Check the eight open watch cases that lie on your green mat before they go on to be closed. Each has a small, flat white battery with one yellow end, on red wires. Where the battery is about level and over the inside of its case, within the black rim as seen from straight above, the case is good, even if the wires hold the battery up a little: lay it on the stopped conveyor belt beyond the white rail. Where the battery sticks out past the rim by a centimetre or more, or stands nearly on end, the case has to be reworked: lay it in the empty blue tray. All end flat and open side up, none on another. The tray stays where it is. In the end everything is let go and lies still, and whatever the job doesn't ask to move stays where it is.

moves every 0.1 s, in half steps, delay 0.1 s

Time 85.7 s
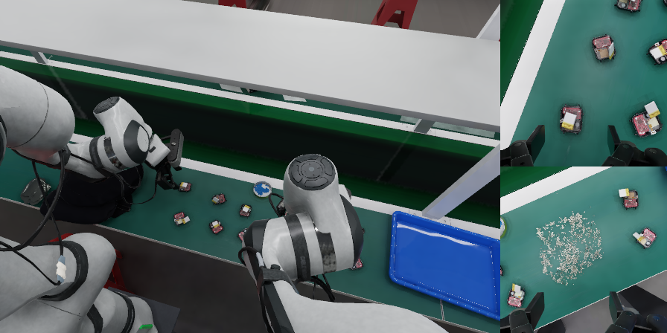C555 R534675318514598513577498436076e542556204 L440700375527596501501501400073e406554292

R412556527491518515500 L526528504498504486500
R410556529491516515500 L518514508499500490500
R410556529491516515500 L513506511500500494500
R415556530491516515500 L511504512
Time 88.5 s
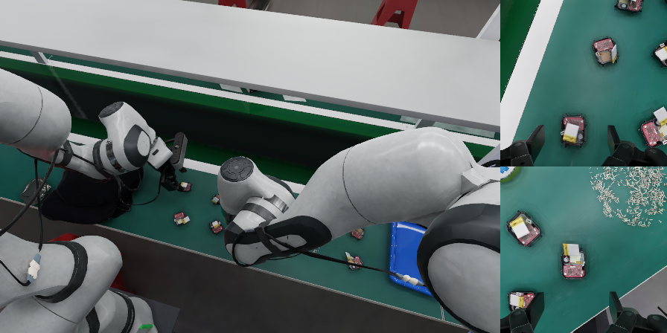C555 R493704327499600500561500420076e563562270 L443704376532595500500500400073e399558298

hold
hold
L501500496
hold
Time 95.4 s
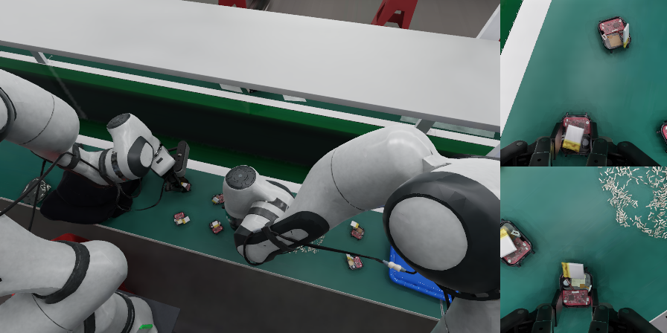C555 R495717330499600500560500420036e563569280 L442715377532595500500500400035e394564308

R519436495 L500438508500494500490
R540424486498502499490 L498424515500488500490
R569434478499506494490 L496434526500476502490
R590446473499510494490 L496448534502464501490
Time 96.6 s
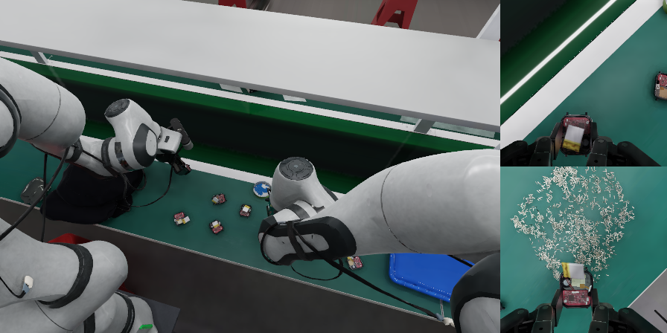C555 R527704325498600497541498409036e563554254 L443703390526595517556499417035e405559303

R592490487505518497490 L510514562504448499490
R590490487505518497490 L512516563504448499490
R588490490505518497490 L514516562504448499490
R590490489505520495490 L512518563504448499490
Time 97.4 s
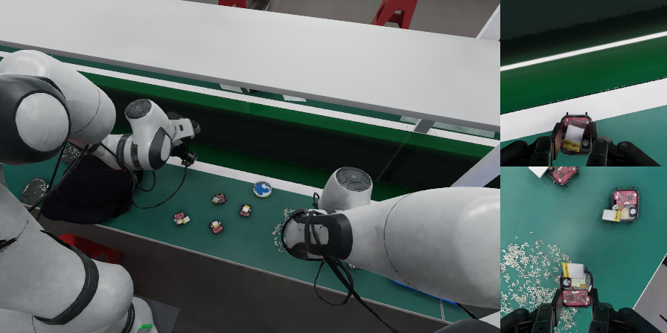C555 R556704319500600499518499402036e555551242 L445704402513595528591500458035e416561309

R584494491502520501490 L505546594504458499490e474560585
R582494491502520501490 L507554608503468497490e473572596
R582494489502520501490 L508562613501480498490
R582494489500520502490 L510566611500492498490
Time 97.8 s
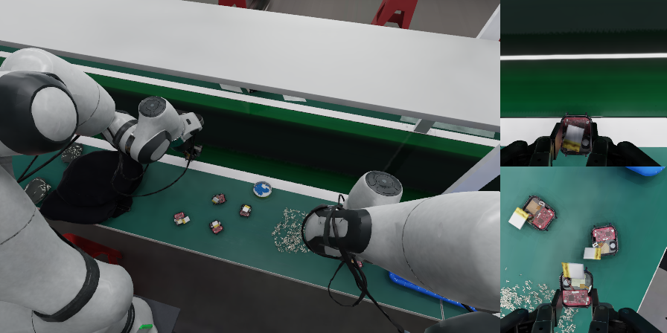C555 R572704317501600499504499400036e556551241 L445707413507595531597501476035e413567317

R582496489500518502490e520498499 L515562589
R582496489500518502490 L514556573e472568569
R584496489500516502490 L515542550e472554551
R584498489500516502490 L511528536
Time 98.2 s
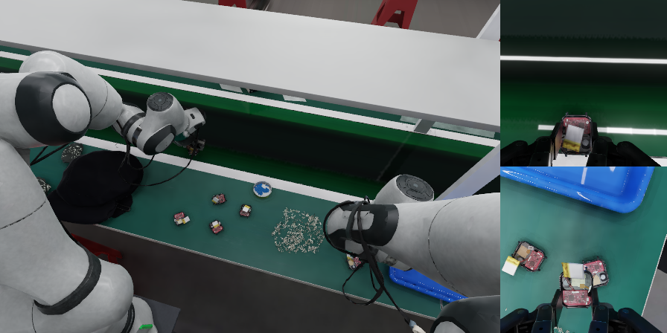C555 R584703315500600500493500400036e558551241 L447713420507595530597501476035e411573323

R586500488500514500490 L505520528
R586502488498514500490 L503516520
R586504490499512502490 L504516516e470526518
R585506495499514502490 L506516515e466528519
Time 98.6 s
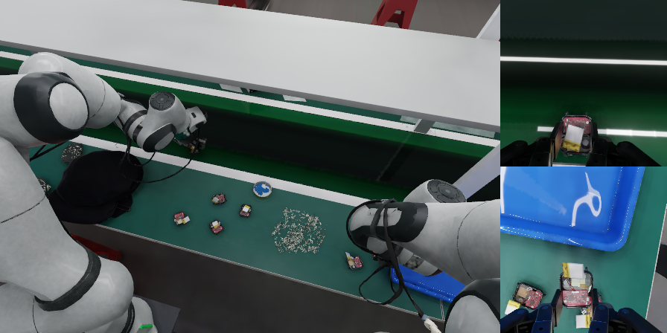C555 R600702310502600500481500402036e561551241 L447713422507595531597501476035e408576326

R584510499499512504490 L506516515
R582516506500512506490 L503516514
R573530510500512508490 L502514508
R564542515500510508490 L504506501e471516507
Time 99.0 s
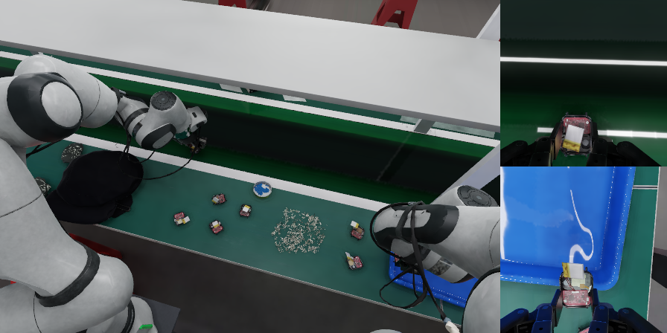C555 R612702307504600500475500403036e566551242 L447715424508595531597500476035e404578327

R548546519501508510490 L504498499e468510502
R530552521501504510490 L500492498
R517552525501502510490 L496494499
R510548524502500508490 L495498497
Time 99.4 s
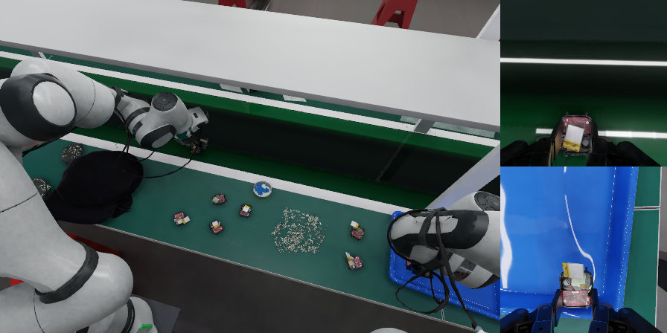C555 R619707306503600499472500404036e575552244 L447715425508595531597499476035e401580328

R506544523502500508490 L500500494e481504499
R505538521500500506490 L504500493e479506499
R503536520500500506490 L503500495
R499536521
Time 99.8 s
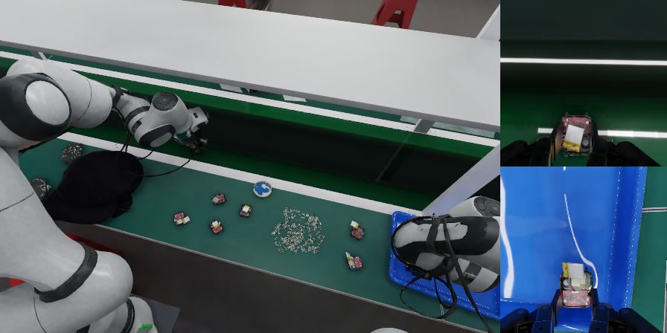C555 R621710306502600500471500404036e582554246 L448714424507595531597500476035e399580328

R497536521501498506490 L498504500
R493536522500498506490 L500504500
R493530522
R493524522 Le488506501
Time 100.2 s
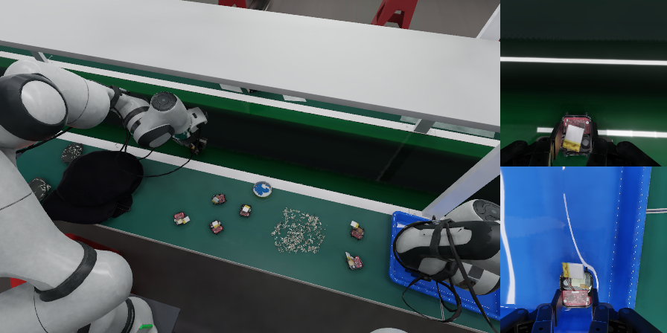C555 R621713306501600500471500404036e585555246 L447715424508595531597500476035e398580328

R495520522 Le490504501
R495518520
R494518518
R494518518
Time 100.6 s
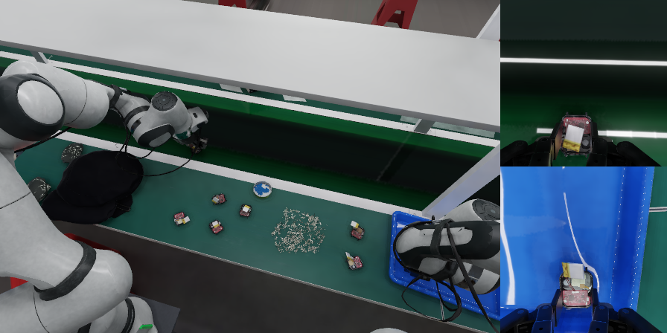C555 R621713307501600500471500404036e587555247 L447715424508595531597500476035e397581328

R494518516
R497514511
R500510506
hold
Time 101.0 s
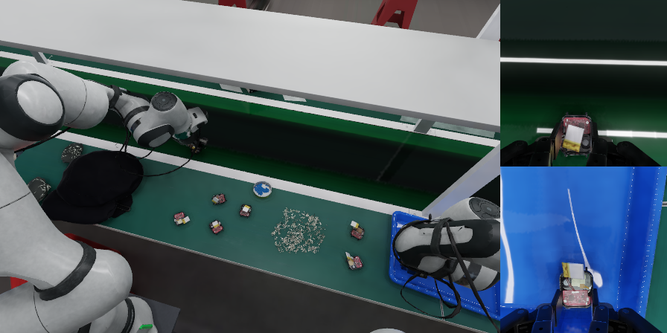C555 R620716309499600500472500404036e590557249 L447715424508595531597500476035e397581328

hold
R499494496
R499494496
R499494494
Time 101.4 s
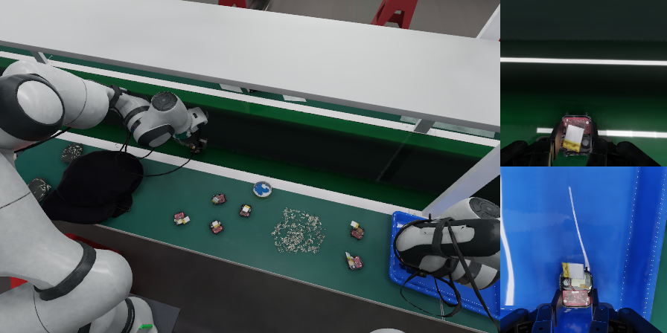C555 R620716310498600500472500404036e591557249 L447715424508595531597500476035e397581328

R499494494
R500494494
R500494494
R500494494
R500494494
R500494494500500498520 L500500500500500500520
R499494494500500498520 L500500500500500500520
R499496494500500498520 L500500500500500500520
R497498495500500498513 L500500500500500500514
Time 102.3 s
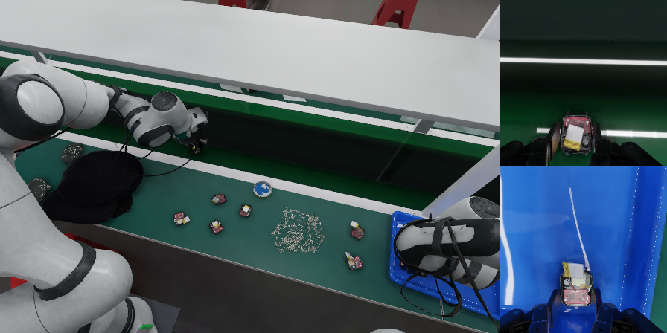C555 R621715309499600500472500404055e590557249 L447715424508595531597500476055e397581328

R495500497
R496500499
hold
hold
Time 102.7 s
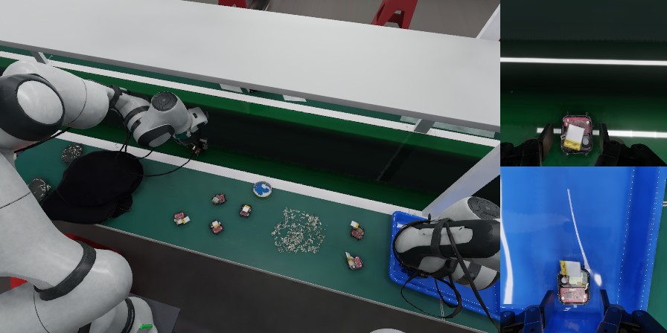C555 R620715309500600499472499404056e588556248 L447715424508595531597500476055e397581328

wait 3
R500480500 L497492482
R498458500 L493482465
R474442503500496502500 L496472437
R452434498500490502500 L497462414
R429446496500476500512 L499454399502498500500
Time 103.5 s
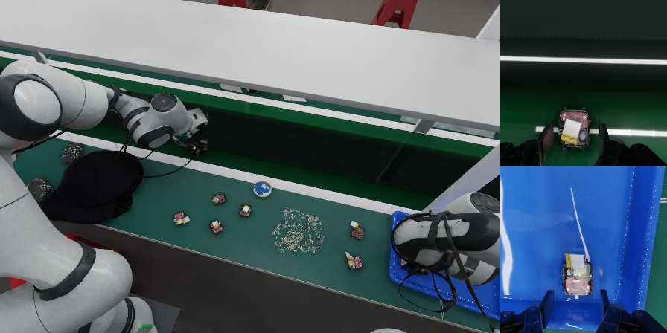C555 R616709311499600500474500403056e580554246 L449714418509595530597499476055e397577325

R415462491500464498512 L501450392502496501500
R409482490500454498518 L503450390501490504500
R404494496500448500507 L507452389499484504500e539422418
R403502502500446502506 L509456390497478505506e543426419
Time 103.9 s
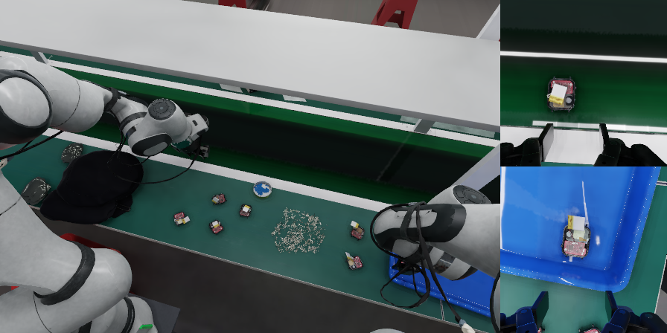C555 R604706310501600499493499400075e569551244 L451709407508595530598498479055e400571319

R403504508500446502500 L509460390497474505506
R412506510503454503500 L503470390495472505509
R421504512503462503500 L501476390495468505500
R449502511505474503500 L501482392493466506507
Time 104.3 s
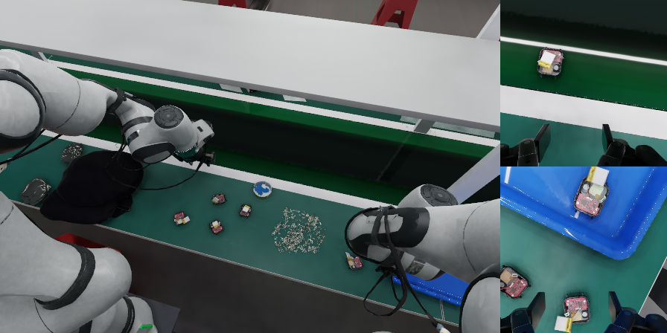C555 R589707310500600497519497402074e563551243 L457705392504596529600497494065e406562310

R474498511504486501500 L503484392493464506500
R490496511506492500500 L506488393493464506507
R497496511507496502500 L508490395495462505500
R497496511505496503500 L509494397495462505500
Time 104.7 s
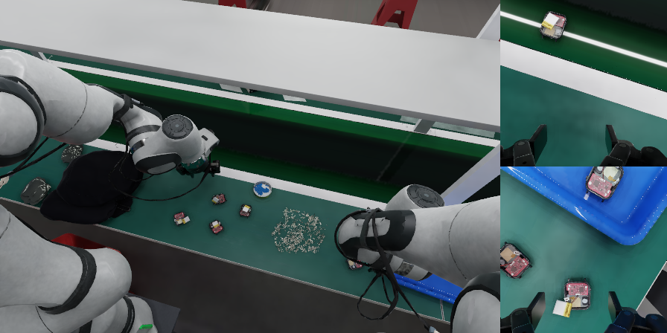C555 R587708310501600497522497403074e562551243 L461704380501597526600497508072e412558303

R497496511505498503500 L509496397495462505500
R496496509 L507496399495462505500
R498498509 L506498401495462505500
R499498504 L506498401497462505500
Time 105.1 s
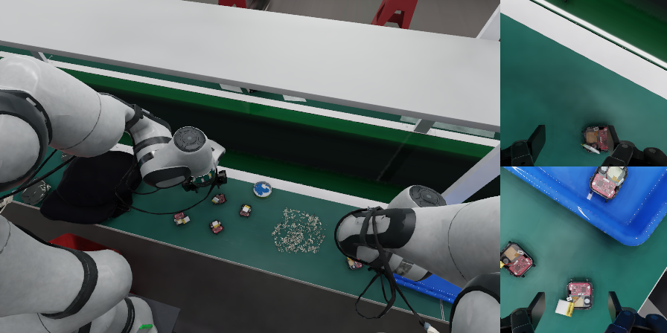C555 R587707311500600499523499403074e562551243 L466705364497598520596497528072e420554294

L504500404497462505500
L504500404499464504500
L502500411500466506500
L492498436501476506500
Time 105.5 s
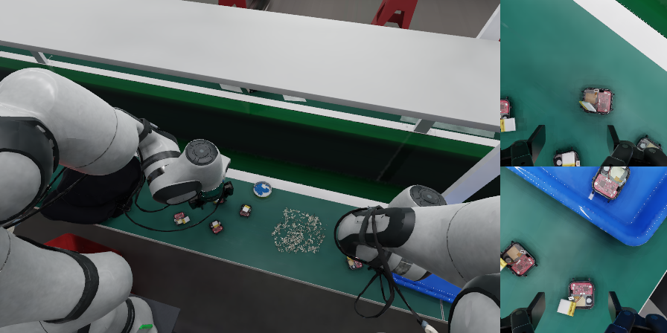C555 R587707311499600500523500403074e562551243 L471706352495599516591498541072e425553288

L490496445501478506500e549492417
L488498452503480503500e544494423
L486500454503482503500
L478500464503486505500
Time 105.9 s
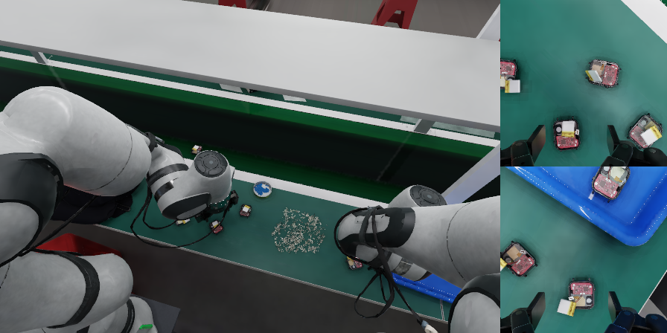C555 R587707311499600500523500403074e562551243 L475706343493599515587499550072e430552280

L477500473503488503500
L481500476503488503500
L484500477503490503500
L484500479503490503500
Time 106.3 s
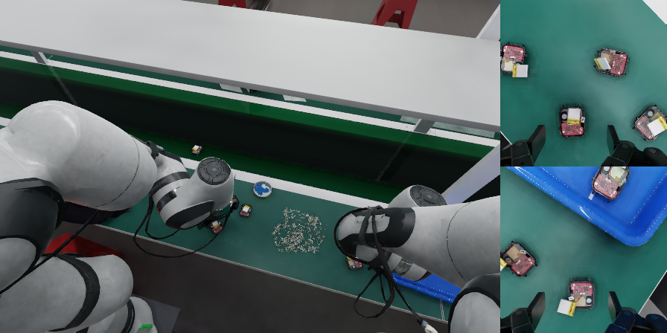C555 R587707311499600500523500403074e562551243 L475706340492599514585500553072e433552276

L482498480503490503500
L482498480503490503500
L481498482503490503500
L477498489505492503500
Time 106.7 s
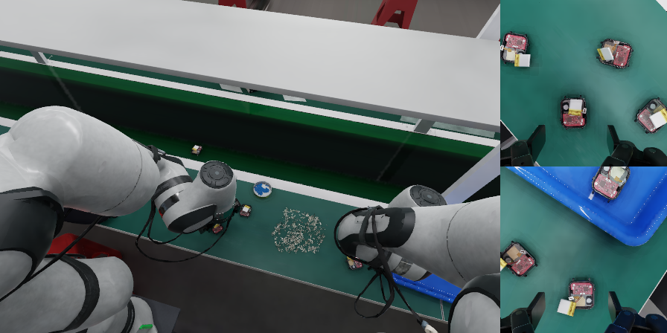C555 R587707311499600500523500403074e562551243 L476706337492599513584500555072e433552275

L476496496505492503500e516500459
L475496498505494503500
L475496500505496503500
L472498503505498503500
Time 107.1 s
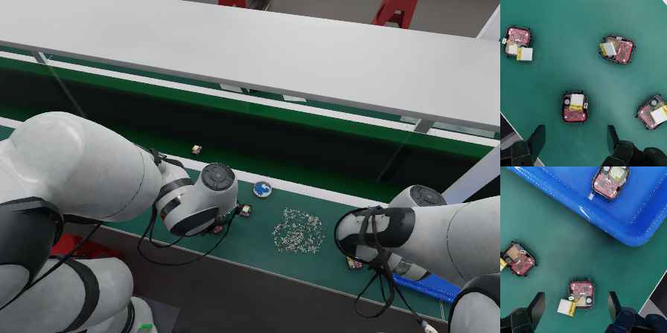C555 R587707311499600500523500403074e562551243 L477706335491599513583500556072e434552273

L470498505
L474498505
L483498504
L493498504
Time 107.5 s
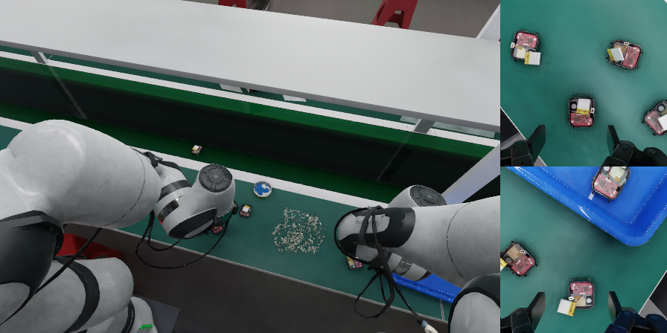C555 R587707311499600500523500403074e562551243 L473706336489598514582501557072e435552270

hold
L506500499
L507502496
L505502497
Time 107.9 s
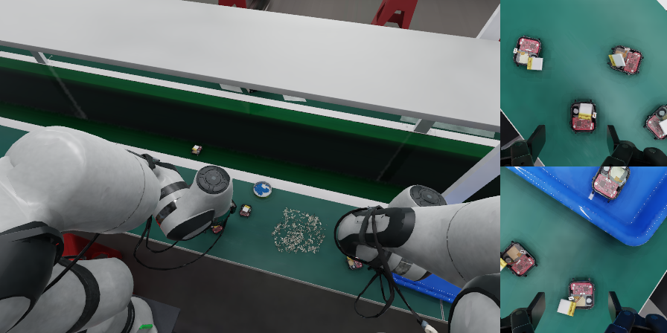C555 R587707311499600500523500403074e562551243 L473706336490598516582500557072e436552269

L503502497
L503502497
L503502497
L503502497
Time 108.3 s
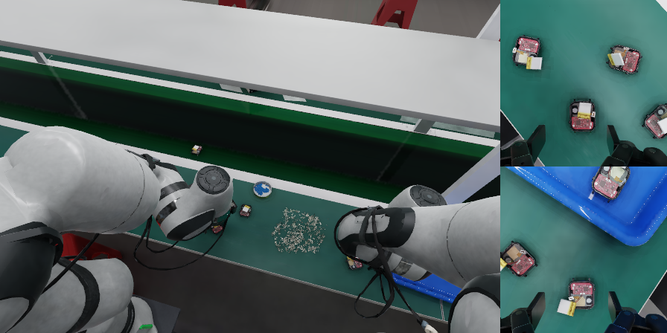C555 R587707311499600500523500403074e562551243 L473706336490598516582500557072e436552269

L503502497
L503504497
R500516498 L501518504498498499500
R499528494 L501530510
R499534494 L503534512498494499500
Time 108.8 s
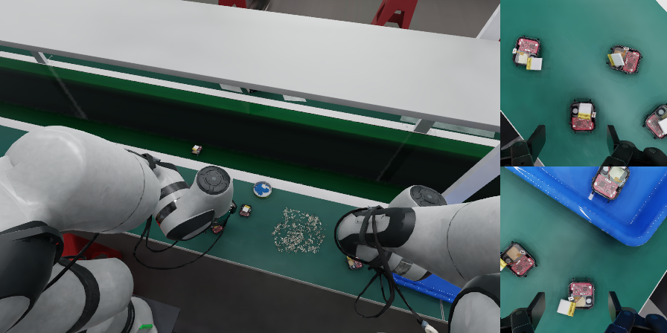C555 R588707311500600499523499403074e563551244 L471708337487598517583501556072e436552272

R493542496 L513534511494492493500e517510560
R487546499 L520528513496494491500e532512535
R484546500 L517524516497496495500e547514513
R482544501 L503526514e556516500
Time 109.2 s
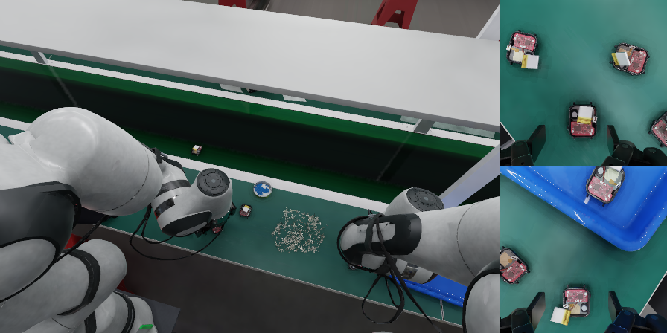C555 R588711310502600498523497403074e568552246 L474711337492599513581498559072e438553278

R484536502503500505500 L491524513
R484534502503500505500 L485524514504500507500
R483534504505498505500 L486524512504500507500
R481532507505498503500 L490522509504502507500
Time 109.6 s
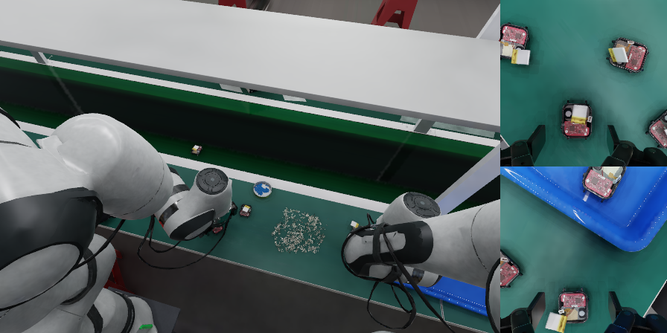C555 R589714309502600498522497403074e573553248 L474714337493599514581498559072e442554278

R477528508505498505500 L488518509502502508500
R475522508503498505500 L490514509502500508500
R476516510503498505500 L490510509
R478514512503498505500 L491508506
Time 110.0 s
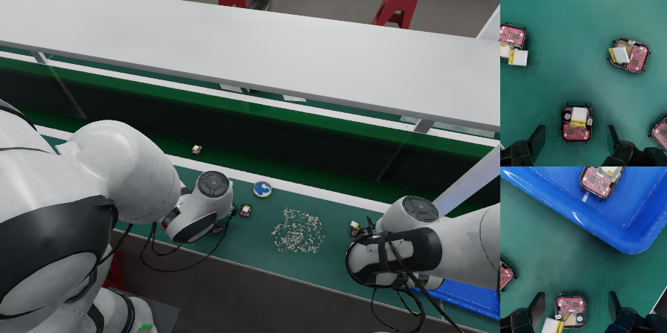C555 R588716308501600498522498402074e576554250 L474715338492599514581498558072e444555278

R481512513503498503500 L491508504
R482512511 L491508504
R487510507 L491508504
R493508506 L493506504
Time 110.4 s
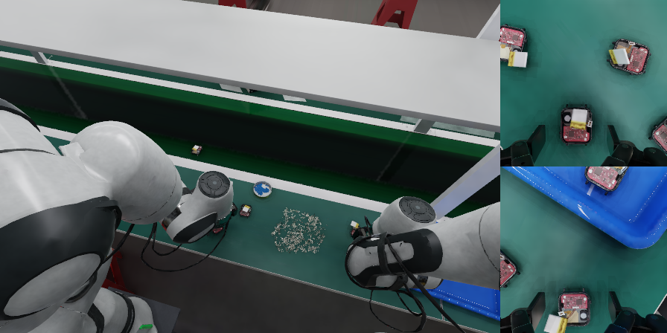C555 R586717309500600499523499403074e577554251 L473715338491598515581499558072e445555278

R499504502 L496504501
hold
hold
R502496500
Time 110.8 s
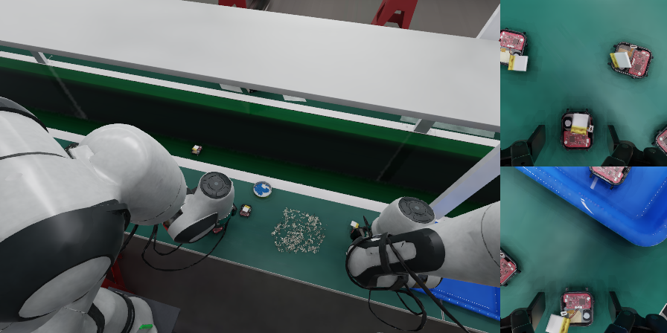C555 R586718310499600499523499403074e579555252 L472716339489598515581500558072e447556278

R502496500
R502496500
R501496498
R501496498
R501496498
R501496498
R501496498
R501496498502500500460 L501498498500500498460
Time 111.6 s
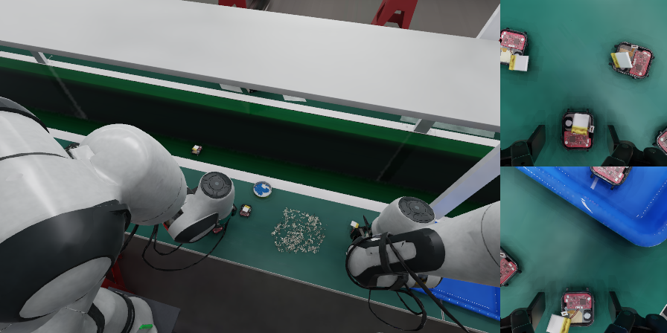C555 R586718310499600499523499403074e579555252 L472716339489598515581500559072e447556278

R501496498502500500460 L501498498500500498460
R503496497502500500460 L501498498500500498460
R505496497500500500460 L501498498500500498460
R505498495500500500461 L501498498500500498462
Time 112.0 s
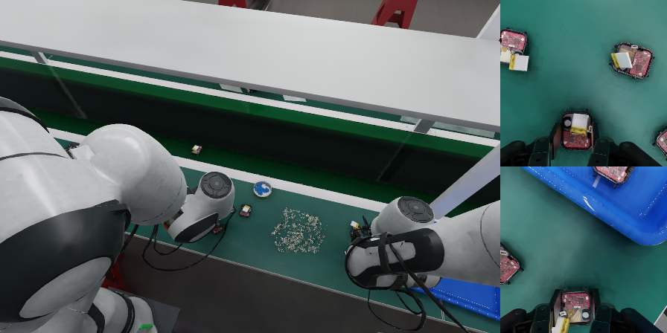C555 R585717311499600500523500403036e579555252 L472716339489598515581500559035e447556278

R505498495500500500464 L501498498500500498464
R504500493500500500464 L501498498500500498464
R502500493500500500464 L501498498500500498464
R500500494
